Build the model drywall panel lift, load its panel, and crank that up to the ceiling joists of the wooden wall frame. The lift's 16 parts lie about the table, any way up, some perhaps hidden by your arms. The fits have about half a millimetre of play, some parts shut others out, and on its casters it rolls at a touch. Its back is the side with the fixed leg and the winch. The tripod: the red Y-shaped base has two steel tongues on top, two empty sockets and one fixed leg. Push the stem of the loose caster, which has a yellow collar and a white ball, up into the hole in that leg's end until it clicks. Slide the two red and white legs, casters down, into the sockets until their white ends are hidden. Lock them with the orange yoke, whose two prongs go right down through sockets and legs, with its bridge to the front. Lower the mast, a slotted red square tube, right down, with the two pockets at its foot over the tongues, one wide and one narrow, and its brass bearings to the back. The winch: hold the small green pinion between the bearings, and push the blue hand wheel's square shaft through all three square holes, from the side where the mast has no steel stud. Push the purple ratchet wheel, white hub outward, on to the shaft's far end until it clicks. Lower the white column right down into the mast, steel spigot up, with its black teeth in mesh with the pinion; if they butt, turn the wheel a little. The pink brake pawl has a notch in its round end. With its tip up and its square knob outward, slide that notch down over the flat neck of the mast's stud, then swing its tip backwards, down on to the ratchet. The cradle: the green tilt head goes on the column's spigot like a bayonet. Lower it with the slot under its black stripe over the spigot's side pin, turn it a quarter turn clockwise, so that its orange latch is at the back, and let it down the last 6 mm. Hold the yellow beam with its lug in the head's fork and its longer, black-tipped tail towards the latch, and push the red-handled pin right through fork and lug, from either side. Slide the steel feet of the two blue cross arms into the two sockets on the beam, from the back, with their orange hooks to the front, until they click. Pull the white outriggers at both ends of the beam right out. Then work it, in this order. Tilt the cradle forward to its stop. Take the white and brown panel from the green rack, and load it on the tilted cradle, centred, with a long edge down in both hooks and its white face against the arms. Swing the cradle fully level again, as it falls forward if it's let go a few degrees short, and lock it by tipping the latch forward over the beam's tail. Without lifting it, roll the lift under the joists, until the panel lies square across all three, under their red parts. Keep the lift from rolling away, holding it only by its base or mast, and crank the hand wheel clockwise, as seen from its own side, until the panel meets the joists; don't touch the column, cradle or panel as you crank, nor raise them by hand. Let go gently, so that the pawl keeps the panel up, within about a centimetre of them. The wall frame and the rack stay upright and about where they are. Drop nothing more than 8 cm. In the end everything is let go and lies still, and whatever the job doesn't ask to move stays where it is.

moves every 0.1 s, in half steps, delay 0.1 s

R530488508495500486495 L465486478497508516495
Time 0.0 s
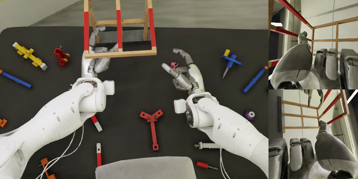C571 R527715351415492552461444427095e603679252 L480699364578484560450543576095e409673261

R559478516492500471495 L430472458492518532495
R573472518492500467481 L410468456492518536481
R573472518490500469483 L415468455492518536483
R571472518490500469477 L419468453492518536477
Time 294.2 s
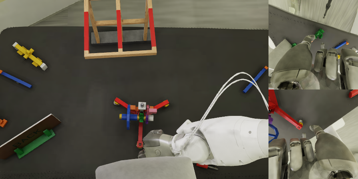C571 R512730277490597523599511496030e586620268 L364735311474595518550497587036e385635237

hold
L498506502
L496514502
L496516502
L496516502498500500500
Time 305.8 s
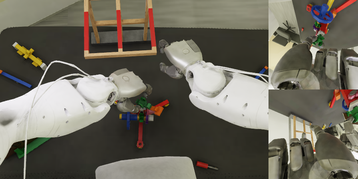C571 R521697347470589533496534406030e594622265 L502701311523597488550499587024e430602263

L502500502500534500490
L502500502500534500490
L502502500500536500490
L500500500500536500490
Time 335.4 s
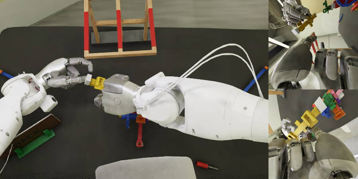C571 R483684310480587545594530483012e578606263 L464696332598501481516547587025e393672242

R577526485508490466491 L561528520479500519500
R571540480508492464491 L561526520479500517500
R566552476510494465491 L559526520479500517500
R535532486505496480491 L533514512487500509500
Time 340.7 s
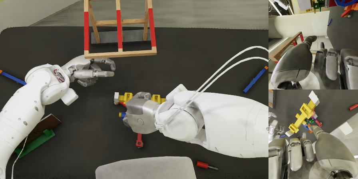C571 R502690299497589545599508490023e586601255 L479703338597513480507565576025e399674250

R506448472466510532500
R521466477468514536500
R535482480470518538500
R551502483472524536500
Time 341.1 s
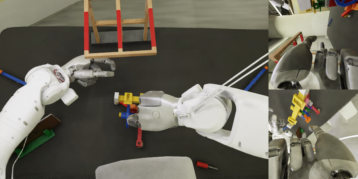C571 R505681294476594524593529478023e600606249 L479703338597513480507565576025e399674250

R563520486474528536500
R571536488474530536500
R577550491474530534500
R575562491472530528500
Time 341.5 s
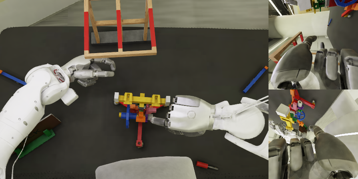C571 R519687291455588512575545452023e616620238 L479703338597513480507565576025e399674250

R573568488470530526500
R567574484467528522500e533566452
R563580482465528516500
R555582477461528510505
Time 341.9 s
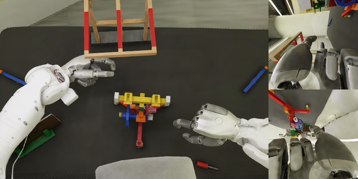C571 R533700288442582505556544430023e625634228 L479703338597513480507565576025e399674250

R550580475460528506505
R544576467460532500500
R542572463462536496500
R545566459468540494500
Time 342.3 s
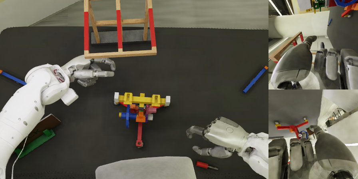C571 R545720281440579494533518407027e627642219 L479703338597513480507565576025e399674250

R547562457474542492500
R551556455482546493500
R555552453488550493500
R559550452492552494500e470508396
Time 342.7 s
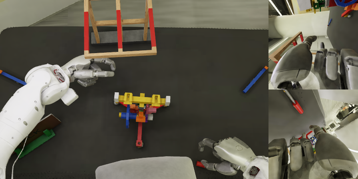C571 R556733272443582499501500400027e627656194 L479703338597513480507565576025e399674250

R561548452496552494500e478480431
R534526470498530496500
R506506492498506500500
hold
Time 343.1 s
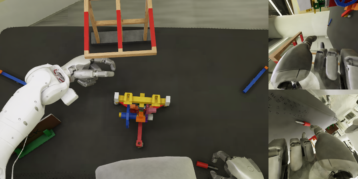C571 R565740264448584513473498404027e622656179 L479703338597513480507565576025e399674250

hold
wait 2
R496506500500500498500
R492514502
R492516504502500496500e521486549
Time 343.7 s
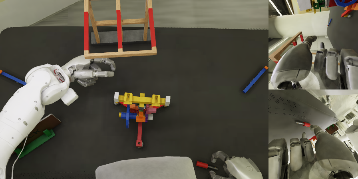C571 R565741264448585512473498404027e623656181 L479703338597513480507565576025e399674250

R494514504e523482553
R494512502
R496508502500500498500
R496508502
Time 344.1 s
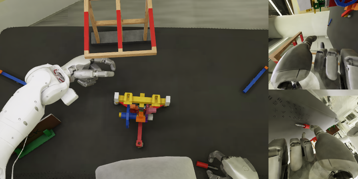C571 R563744265450585513474499404027e626655189 L479703338597513480507565576025e399674250

R496508504500502498500
R496508504e508496531
R496506502e506494528
R498506502
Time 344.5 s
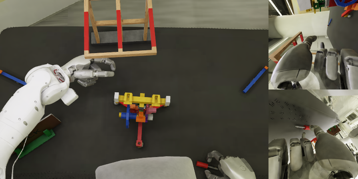C571 R562746265450586513473499404027e627655193 L479703338597513480507565576025e399674250

R498506504500500498500
R498506504
R498506502
R498504502
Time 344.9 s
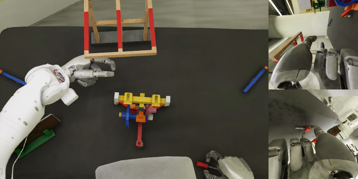C571 R561747265451586513473499404027e627655196 L479703338597513480507565576025e399674250

R498504502
R498506502
R498506502
R496506504
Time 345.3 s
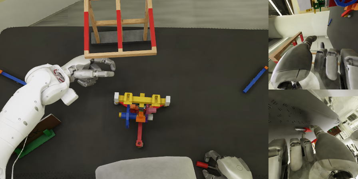C571 R561748266451586513473499404027e627657195 L479703338597513480507565576025e399674250

R496506502
R500502502500500498494
R500500500500500498494
R500500500500500500494
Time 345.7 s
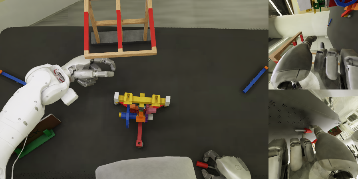C571 R560749266452587513473499404026e626659193 L479703338597513480507565576025e399674250

R500502500
hold
hold
R500502500502500500481
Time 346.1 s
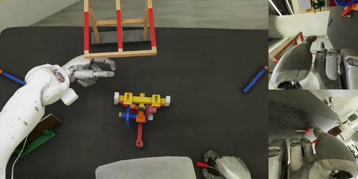C571 R560750266452587513473499404020e626659193 L479703338597513480507565576025e399674250

R500502500500500500481
R500500500500500500490
R502500500500500500490
R500500500500500500490
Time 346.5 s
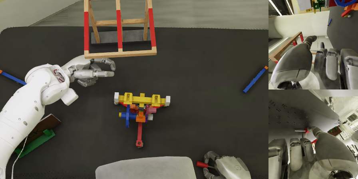C571 R560750266452587513473499404013e626660193 L479703338597513480507565576025e399674250

hold
hold
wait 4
R504478508498498504490 L504502502
R507456514497498510490 L506504502
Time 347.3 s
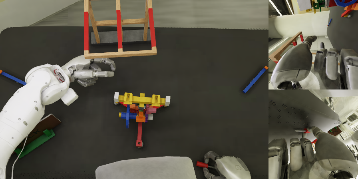C571 R560749267451586513473499404013e626659194 L479704338597513480507565576025e399674250

R508462533495494514490 L512508505
R507472549489492513490 L516512507500500502500
R496480574489490513490 L522516507
R483490585489488515490 L523518509498500502500
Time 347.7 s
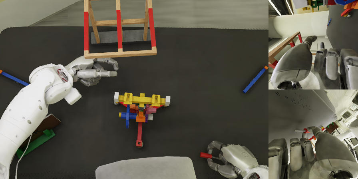C571 R562741275442581506477491403013e628651205 L482706339597514480507565576025e401676252

R464496592491484513490e466466664 L523516509
R445502581491488515490 L521516509
R437506574491492515490 L522516507498500502500
R431506572493494518490 L522516507
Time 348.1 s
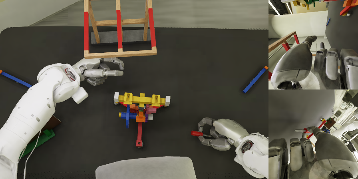C571 R554740295433574496486482403013e622644238 L487710341597514480506566575025e405678254

R430498568499500520490 L523518509
R432490566501506520490 L525518510498502502500
R438476568505514516490 L527520510
R442464569511520515490 L529522512
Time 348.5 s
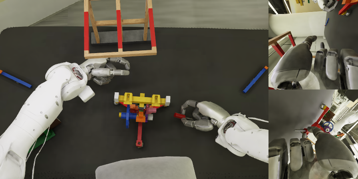C571 R539739310423564498486480403013e614649252 L492714343597515479506567574025e409680257

R448460569513522509490 L529520512498500502500
R452456571512524503490 L529518510
R449460575508522498490 L526518508
R445466577506518494490 L522516507498502502500
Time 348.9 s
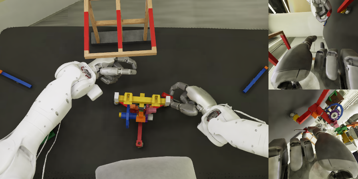C571 R528730326421559517470487405013e607651259 L498718345596516479505568573025e415681261

R441470577502516492490 L519514509
R439474576501516490490 L520514507
R465486542500508494490 L512508503
R490496507
